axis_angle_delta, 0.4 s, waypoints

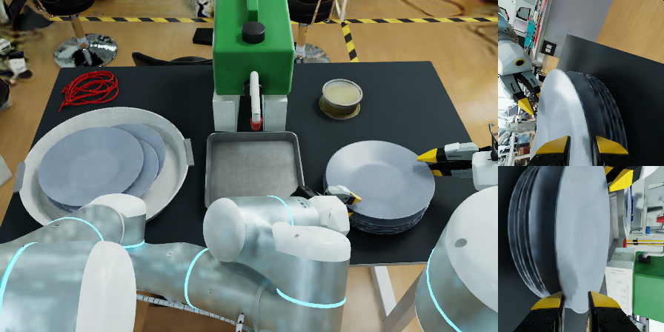R 678 -399 82, 32 78 -53, 22 49 84, 24. L 567 -212 76, 38 -76 -52, -38 39 -84, 23. Camera 57 38 845, 63 -2 -78, -2 -100 1

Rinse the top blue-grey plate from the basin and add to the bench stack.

right position: -0.2 -0.2 0.0; rotation: -0.91 0.41 0.06 17.2; gripper: 2.4
left position: -0.4 0.2 1.0; rotation: 0.88 0.44 -0.19 16.7; gripper: 2.4
